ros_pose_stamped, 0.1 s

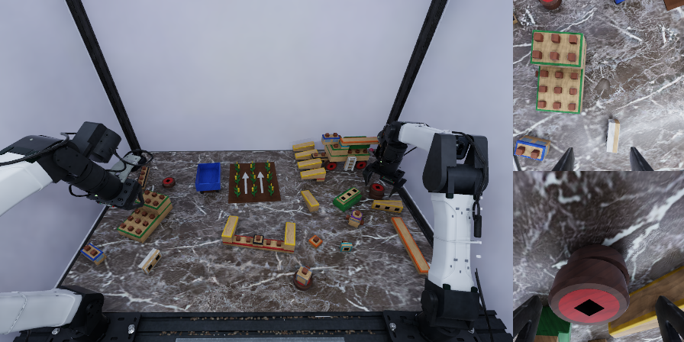R 440 -443 42, -3 0 -100, -71 -71 2, 85. L 236 331 207, 39 -11 -91, -27 -96 0, 43. Camera -179 3 660, 76 1 -65, 0 -100 -1
right_pose: {position: {x: 0.4403, y: -0.4427, z: 0.0422}, orientation: {x: 0.923, y: -0.384, z: -0.016, w: 0.005}}
right_gripper: {position: 0.0848}
left_pose: {position: {x: 0.2356, y: 0.3312, z: 0.2074}, orientation: {x: 0.970, y: -0.131, z: 0.205, w: 0.027}}
left_gripper: {position: 0.0431}

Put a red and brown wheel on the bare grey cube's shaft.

right_pose: {position: {x: 0.4488, y: -0.4419, z: 0.0365}, orientation: {x: 0.920, y: -0.392, z: 0.000, w: -0.006}}
right_gripper: {position: 0.0855}
left_pose: {position: {x: 0.2357, y: 0.3311, z: 0.2074}, orientation: {x: 0.970, y: -0.131, z: 0.205, w: 0.027}}
left_gripper: {position: 0.0437}
